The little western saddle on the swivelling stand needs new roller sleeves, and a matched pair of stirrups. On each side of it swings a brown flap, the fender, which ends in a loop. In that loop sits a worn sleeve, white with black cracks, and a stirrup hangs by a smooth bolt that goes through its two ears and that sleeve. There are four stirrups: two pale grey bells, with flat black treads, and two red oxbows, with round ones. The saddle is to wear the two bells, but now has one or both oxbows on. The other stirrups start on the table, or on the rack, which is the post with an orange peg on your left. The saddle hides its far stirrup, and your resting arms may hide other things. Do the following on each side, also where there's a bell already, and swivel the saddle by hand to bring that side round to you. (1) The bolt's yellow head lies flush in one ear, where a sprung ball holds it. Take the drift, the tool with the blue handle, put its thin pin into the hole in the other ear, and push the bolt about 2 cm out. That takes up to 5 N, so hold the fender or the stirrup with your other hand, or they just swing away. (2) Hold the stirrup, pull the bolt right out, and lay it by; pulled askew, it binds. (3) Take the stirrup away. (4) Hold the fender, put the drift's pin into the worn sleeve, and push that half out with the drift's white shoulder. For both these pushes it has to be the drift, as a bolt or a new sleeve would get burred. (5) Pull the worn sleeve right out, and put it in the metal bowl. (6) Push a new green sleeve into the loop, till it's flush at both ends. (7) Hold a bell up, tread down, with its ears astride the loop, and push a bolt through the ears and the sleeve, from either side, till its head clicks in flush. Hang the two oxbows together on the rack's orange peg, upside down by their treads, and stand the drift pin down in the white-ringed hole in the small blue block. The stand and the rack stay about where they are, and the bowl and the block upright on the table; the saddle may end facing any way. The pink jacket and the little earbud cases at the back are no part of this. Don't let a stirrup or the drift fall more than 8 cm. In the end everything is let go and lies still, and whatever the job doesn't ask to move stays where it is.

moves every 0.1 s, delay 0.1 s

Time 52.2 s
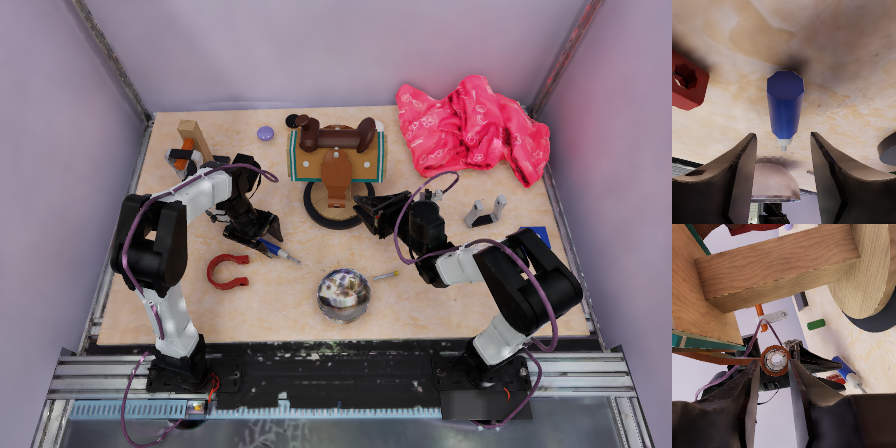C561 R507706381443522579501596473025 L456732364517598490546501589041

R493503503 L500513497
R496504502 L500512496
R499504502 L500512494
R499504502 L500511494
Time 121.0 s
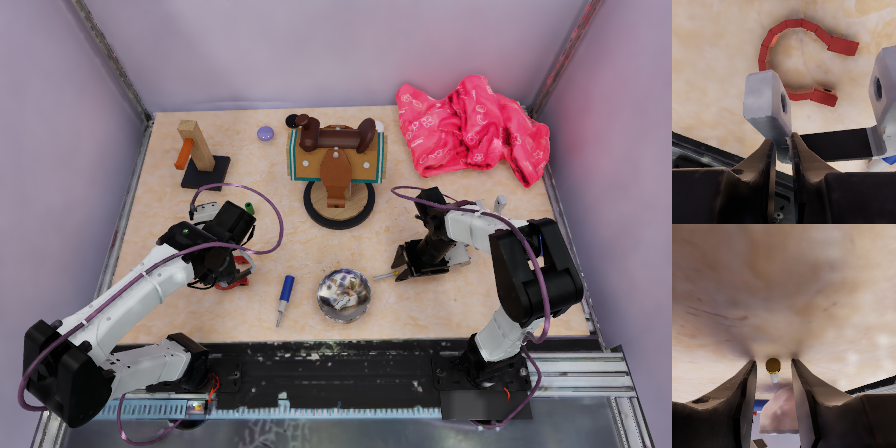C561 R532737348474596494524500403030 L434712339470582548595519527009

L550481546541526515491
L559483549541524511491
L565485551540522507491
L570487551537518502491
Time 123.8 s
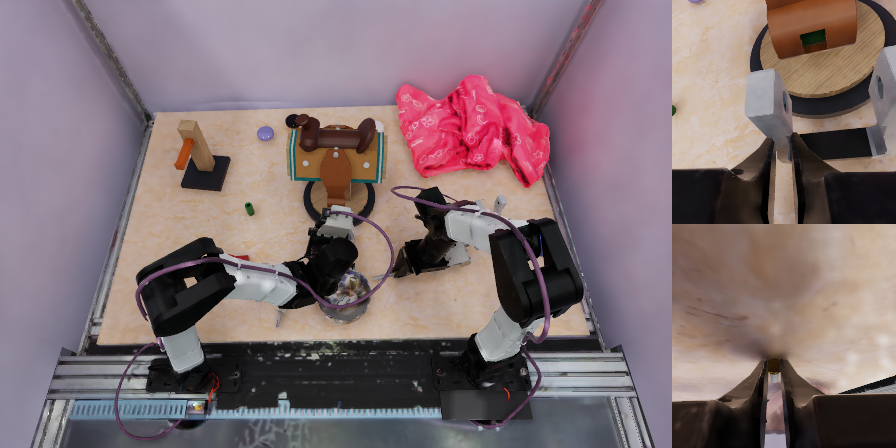C561 R532737347474596494524500403011 L486720370498527596596526495009

R500501501500500500489
R500498500
R500496500
R500493500
R500490500
R500472502503500500490
R499454505506500500490
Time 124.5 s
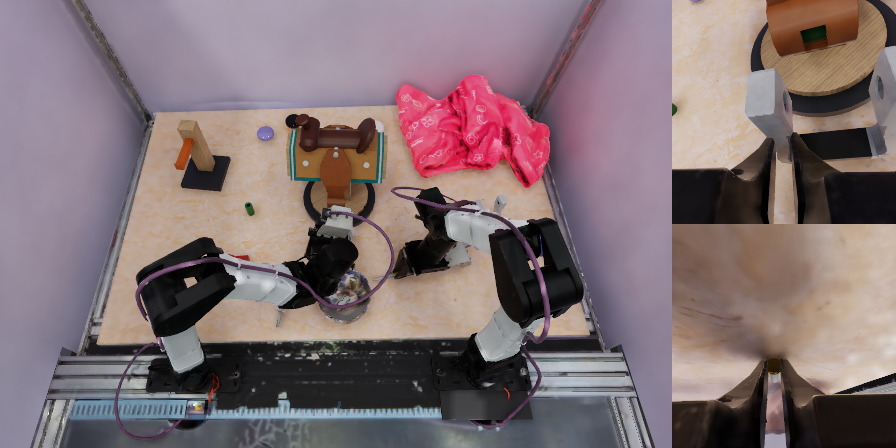C561 R533737347474596492524499403011 L486720370498528596596527495009

R499452513520501502490
R500459517532501502490
R502473518540502502490
R503484521543504502490
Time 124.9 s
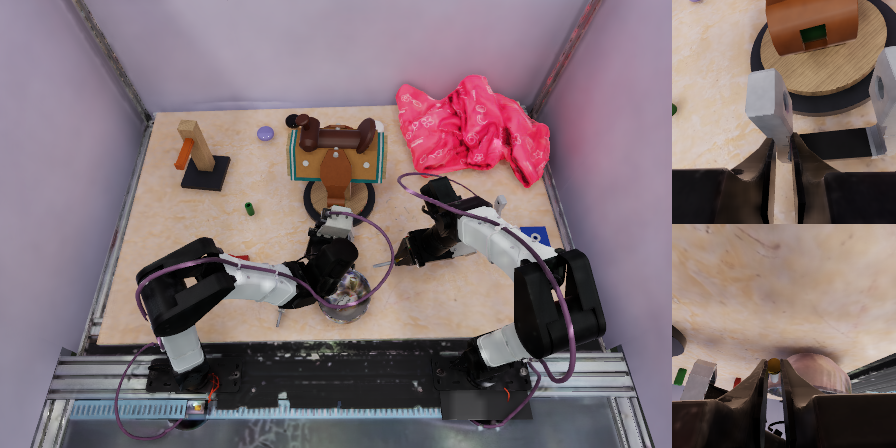C561 R532722349470594515524523406011 L486720370498528596596527494009

R501485531546506503490
R500480540549508505490
R499472547552509507490
R499465551553511509490
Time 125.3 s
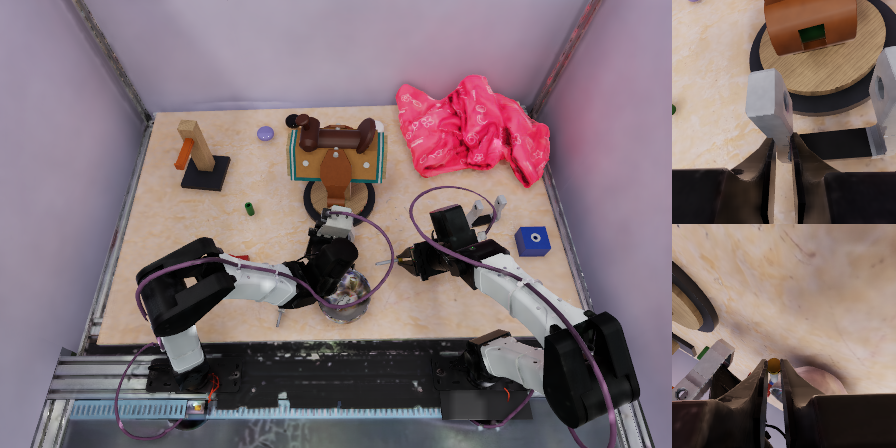C561 R534722352469581550520557421011 L486720370498528596596527494009

R500456557555512511490
R500446561556512513490
R495439562550511513490
R491435561545510513490
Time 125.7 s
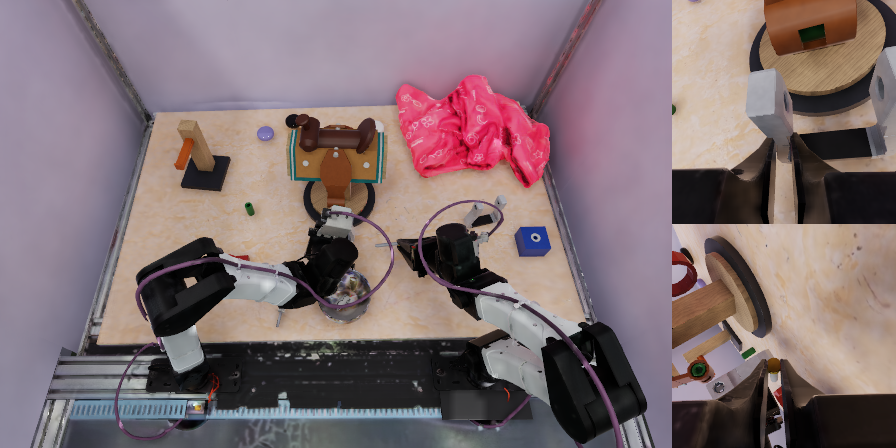C561 R534720362469558576512581443011 L486720370498528596596527494009

R484441549536508510490
R478448534528506508490
R482452522522504507490
R490456519518505507490
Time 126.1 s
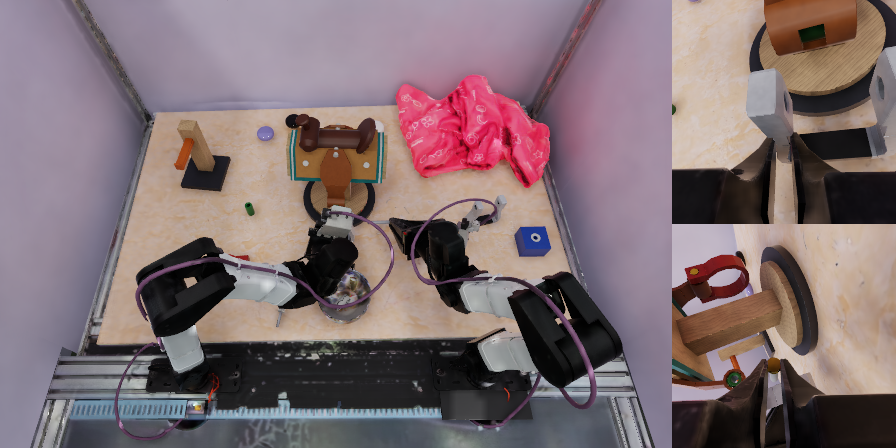C561 R528716372470540587507592461011 L486720370498528596596527494009

R499462516515505507490
R501468513512505506490
R500471511511504505490
R500473511510503505490
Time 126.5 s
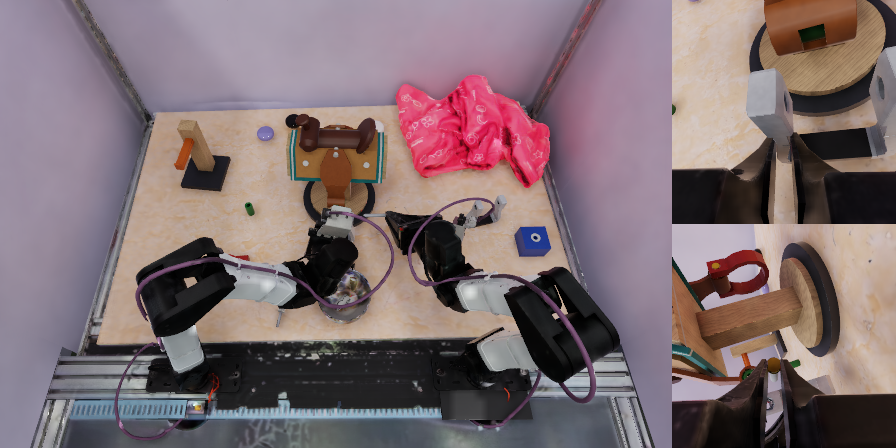C561 R527712375471533590504594466011 L486720370498528596596527494009

R499475510509502505490
R498479507507501504490
R498487504505501503490
R499494501
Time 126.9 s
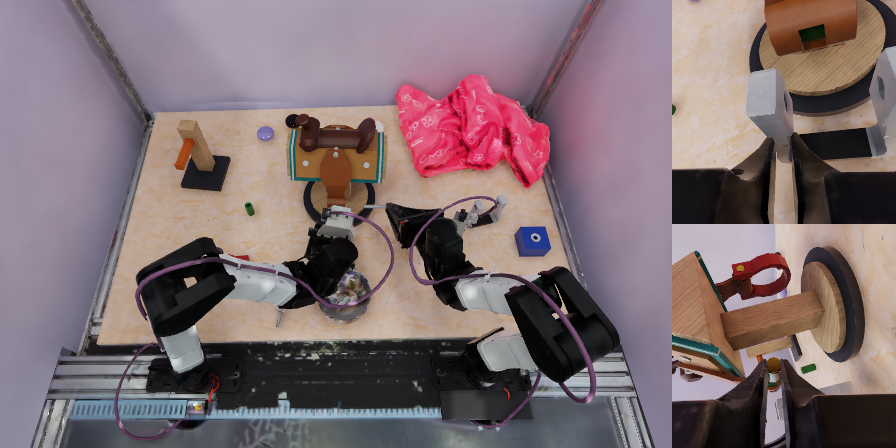C561 R527706377472526593500596473011 L486720370498528596596526494009

hold
hold
R500504499
R500504499
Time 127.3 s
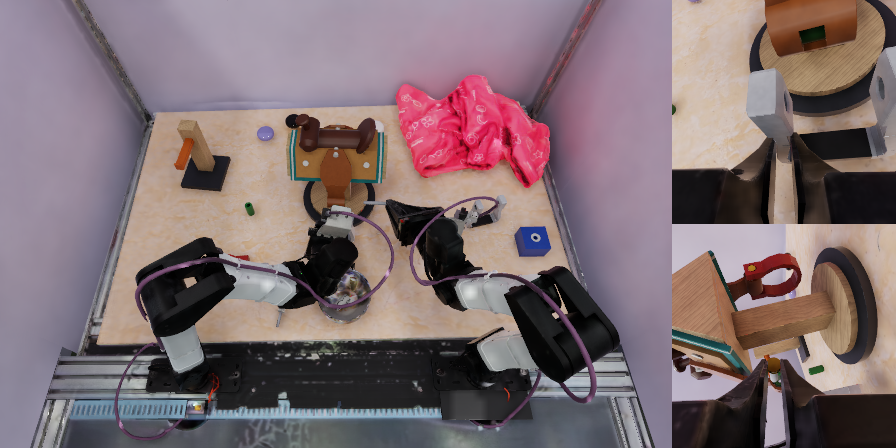C561 R527705377472524593499597475011 L486720370498528596596526494009

R500504499
R500503499
R500503499
R500503499
R500503499
R500502499
R500502499
R500502499
R500502499
R500502499
R500502499
R497503501499500498490 L500500503500500499491
R495505503499501496490 L499500506500501498491
R495504503499501496490 L499500509500501497491
R497501504500502496490 L500499510501502496491
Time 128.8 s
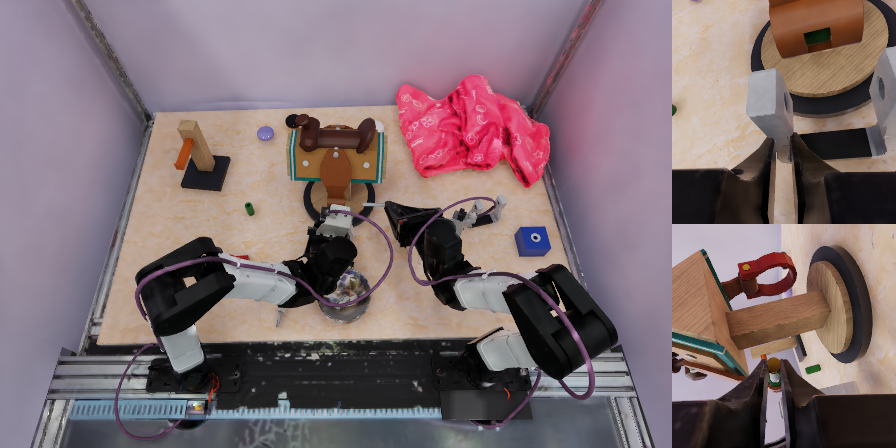C561 R526707377472526593500596473011 L485720371498528596596526495009

R501496506501502497490 L502500507501502497491
R502495506501502498490 L503500503
R501496505501502498490 L503501500
R501496504501502498490 L502502499
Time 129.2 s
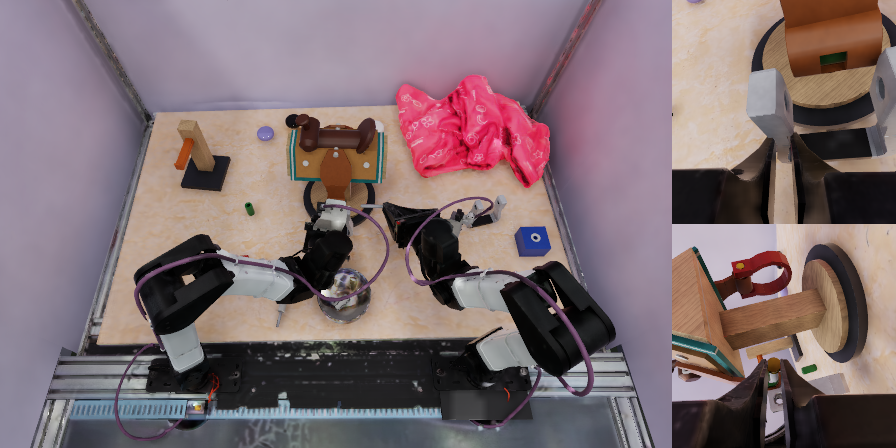C561 R525707377472527592501596473011 L485719373498528596598522495009

R501496504 L502502499
R501498502 L502502499
L501503499
L501503499
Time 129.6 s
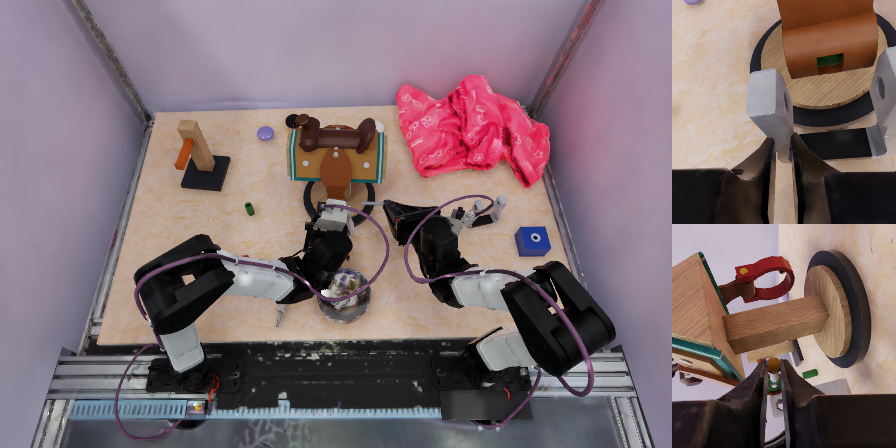C561 R526707378475526593502596473011 L486719373499527596597522494009

L501503499
L501502499
L501502499
L500503499
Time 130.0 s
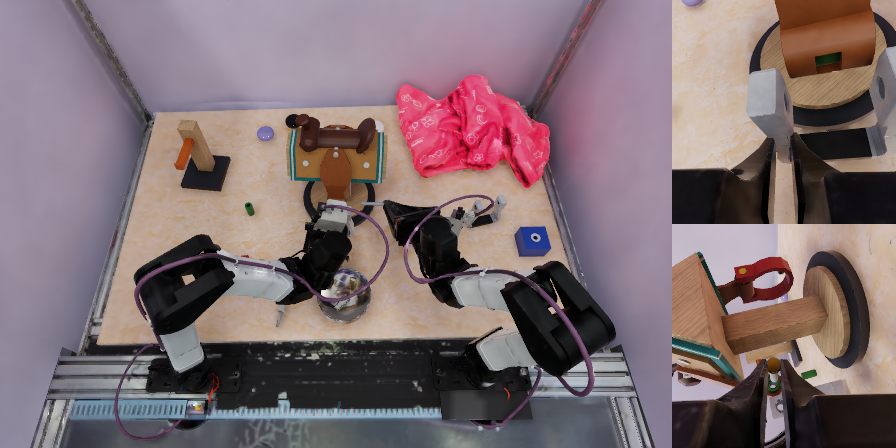C561 R526707378475526593502596473011 L486719373500527596597522494009

L500502500
L500503500
L500503500
L500502499
L500502500
L500502500
L499502500
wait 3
R498499500 L501500504
R497499500 L501499508
R495499500 L502499507
